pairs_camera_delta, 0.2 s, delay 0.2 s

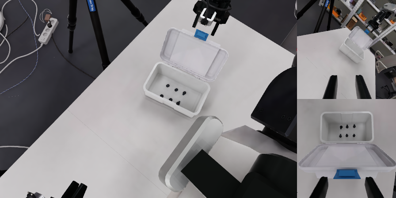R 202 -258 781, -20 63 75, -88 -45 15, 61. L -200 254 620, 36 -75 56, 78 -8 -62, 28. Camera 940, 0 -31 -95

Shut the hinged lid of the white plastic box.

R: position x=-3 y=+14 z=+16 rotation rx=+0.0 ry=+0.1 rz=-0.2 grip=-1 | L: position x=+0 y=+0 z=+0 rotation rx=+0.0 ry=+0.0 rz=+0.0 grip=-1
